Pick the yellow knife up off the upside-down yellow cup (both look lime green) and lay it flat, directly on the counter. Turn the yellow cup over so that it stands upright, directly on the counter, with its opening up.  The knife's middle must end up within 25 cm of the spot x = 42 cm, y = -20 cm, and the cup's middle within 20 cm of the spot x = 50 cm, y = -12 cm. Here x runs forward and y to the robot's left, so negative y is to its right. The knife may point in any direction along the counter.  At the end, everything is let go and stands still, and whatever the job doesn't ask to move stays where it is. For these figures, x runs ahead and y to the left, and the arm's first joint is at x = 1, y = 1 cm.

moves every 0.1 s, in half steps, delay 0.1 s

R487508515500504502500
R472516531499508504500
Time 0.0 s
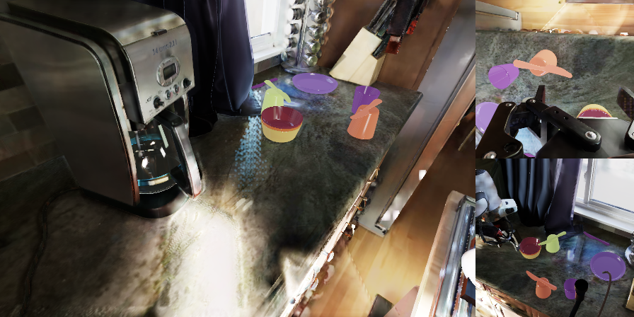C539 R587536390515597518439524425088e658463290

R446530563500514508491
R424542590498520511491
R404552615497526513486
R391558628495528515494
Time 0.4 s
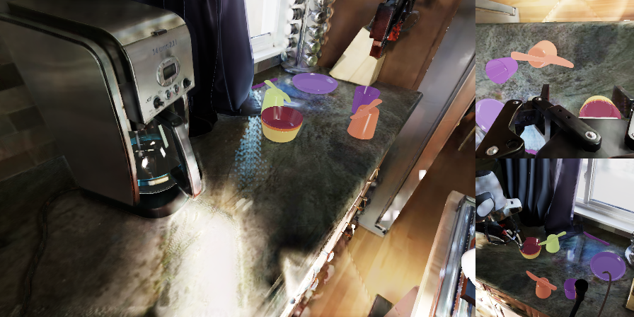C539 R581540397512597519434522428078e653461296

R384560636495530515488
R383562638493532516494
R381560639496532517487
R381560641496532517492
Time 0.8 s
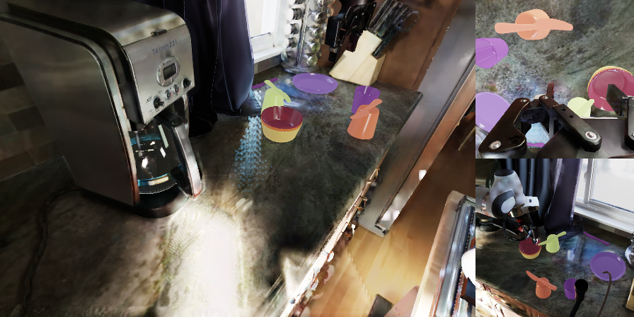C539 R566549414507598517424516438066e638457314

R381558641496530517487
R381558639496530517494
R389556631496528517489
R396556623497528515495
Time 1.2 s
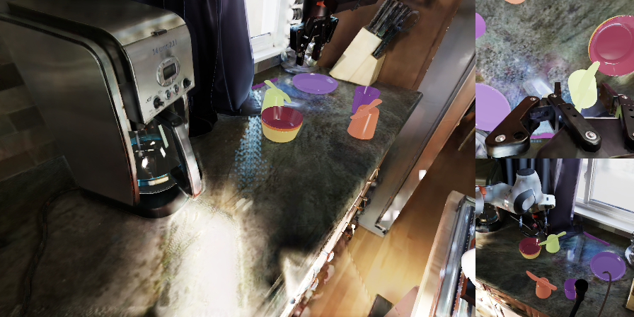C539 R548559434501599515414508450052e621461333

R414550603497524513493
R429544585499520513500
R445536565498516511500
R460530550500512508500
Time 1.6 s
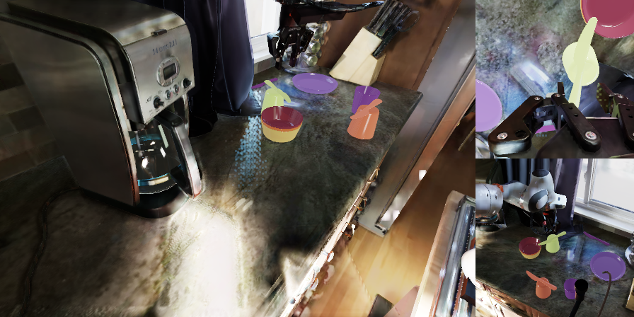C539 R539566445498599514409504458045e612467345

R471524535500510508500
R479520525499508506500
R485516518499506506500
R488512513499506506500
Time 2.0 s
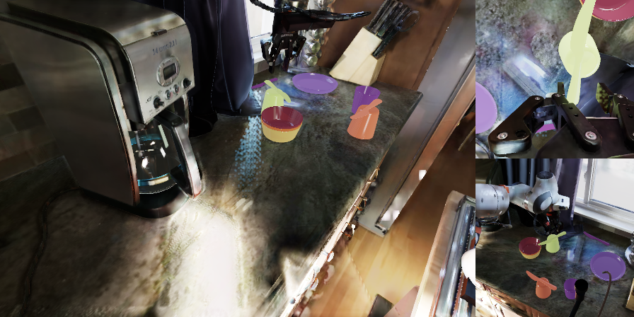C539 R536570449497599514408503461045e609471349

R490510512499506506500
R492508510499506506500
R492506510499504504500
R492502508
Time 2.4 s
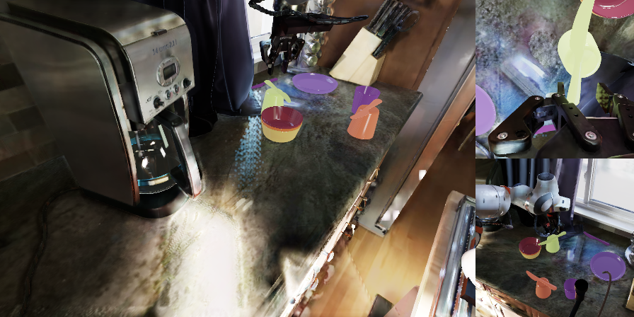C539 R536572450496599514407502462045e608471350

R492500508
R492500508
R493500508
R493500506
R493500508
R493500508
R493500508
R493500506
R493500508
R493500508
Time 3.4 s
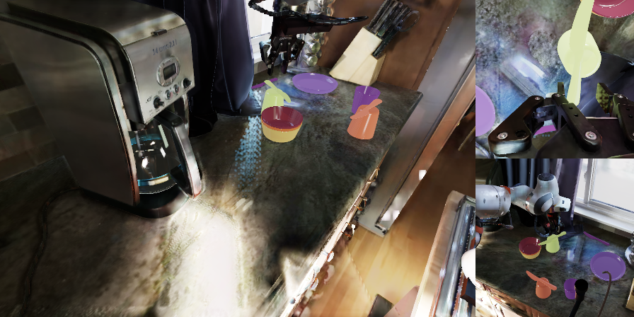C539 R535572450496599514407502462045e608472350

R493500508
R495500505
R495500505
R495500505
R495500505
R495500505
R495500505
R495500505
R497500503
hold
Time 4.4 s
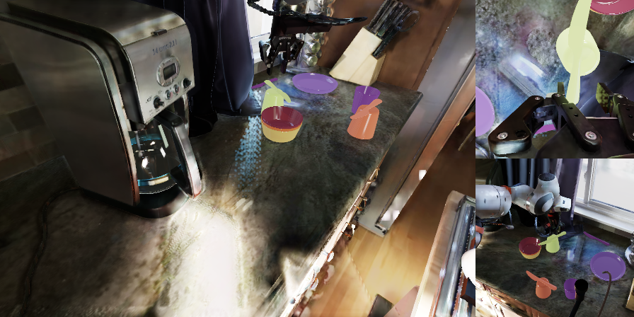C539 R535572451495599514407501463045e607472351

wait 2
R495516513
R489532527
R488548531
R488556531
R491550523
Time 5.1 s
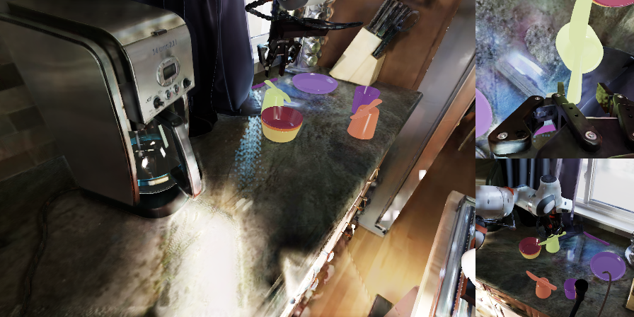C539 R534577454495599514407500464045e606475354

R491540516
R494526510
R495518507
R497510505
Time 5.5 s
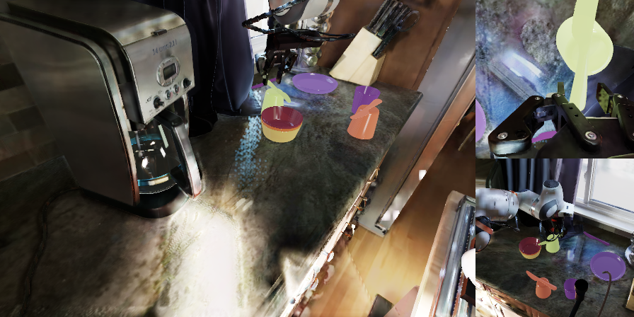C539 R533583456495599514407500464045e604478356

R499508504
R498504502
hold
hold
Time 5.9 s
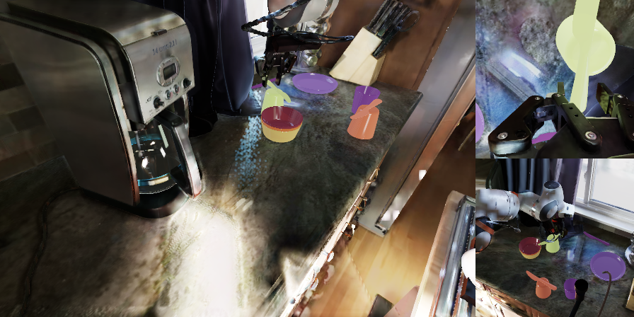C539 R533584456495599514407500464045e603478357

hold
hold
R500500500500498500460
R500500500500498500460
R500500500500498500460
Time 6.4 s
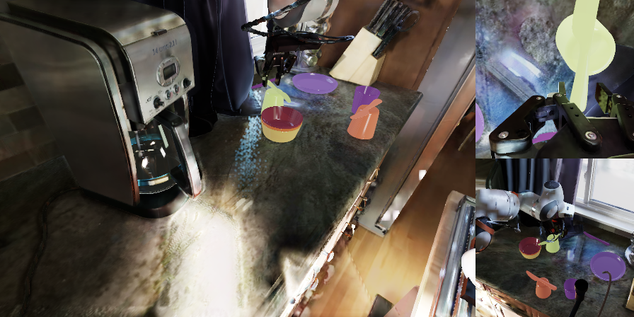C539 R533584456495599514407500464037e603479357

R500500500500498500468
R500500500500498500477
R502500500500498500480
R502500500500500500480
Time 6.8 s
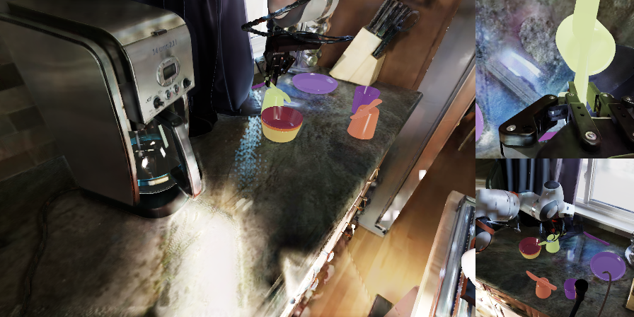C539 R532584456495599514407500464020e603478357

R503478497500496500480
R507454494500494500490
R524442480500472500490
R545434463498450500490
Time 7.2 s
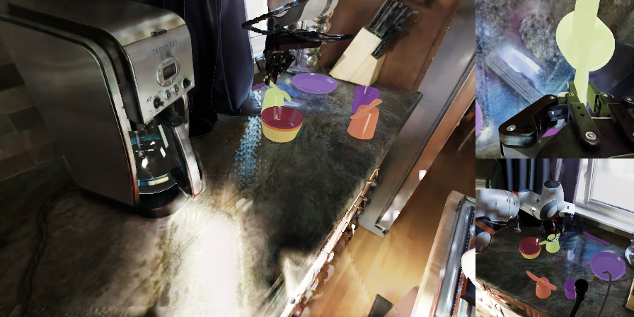C539 R532582457494599515408500461020e604478357

R569442442498428498490
R586454424495414497490
R595466412497406497490
R596476405497404497490
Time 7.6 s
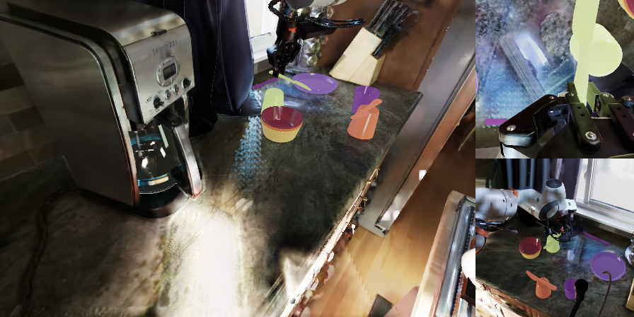C539 R539575455489599512428500431020e610473353

R595486401497402497490
R593492402497400497490
R592514404500400498490
R590534407500400498490
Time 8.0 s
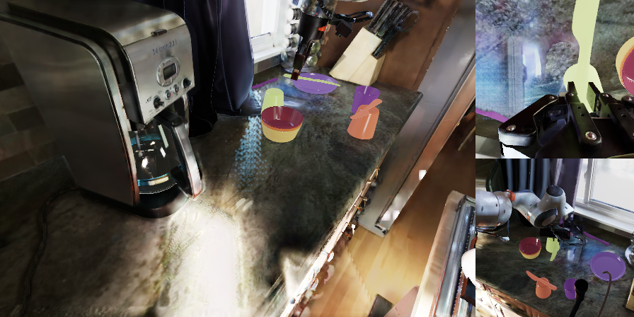C539 R551574446485599505470500404020e618467347

R576574418500418498490
R559608432500434498490
R535614453500458500490
R517608468500476500490
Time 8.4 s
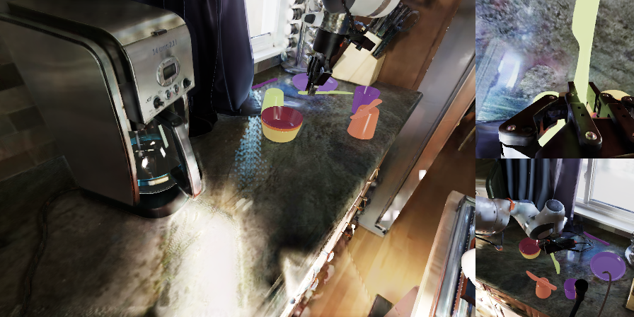C539 R562585437485599498511500401020e621465345

R504586481500488500490
R499566488502494500490
R498546492
R498532492
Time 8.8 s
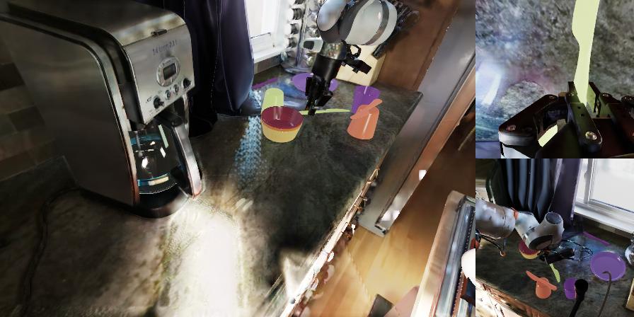C539 R563599434486599497519499402020e619468350

R500522492
R500516490
R500512490
R500510490
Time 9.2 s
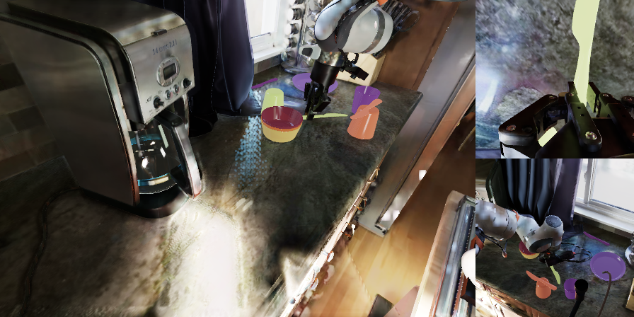C539 R563603435486599497519500402020e618469352

R500506490
R501504487
R499500488
R499500488
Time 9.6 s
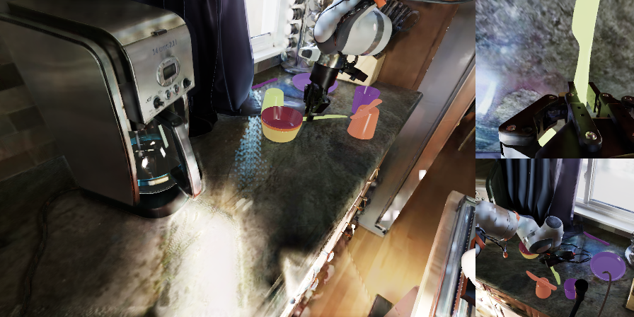C539 R563604435486599497519500402020e617470353

R499500488
R502500489
R502500489
R502500489
R502500489
R502500489
R502498489
R502496491
R503494493
R503494495
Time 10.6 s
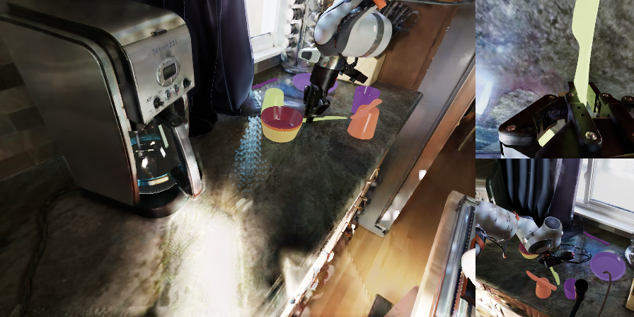C539 R563604434486599497519500402020e617470353

R501492496
R501492496
R501492496
R503492495
R503492497
R503494497
R503494497
R501496496
R501496496
R502494498
R502494498
R502494498
R502494498
R502496498
R503496497
R502498498
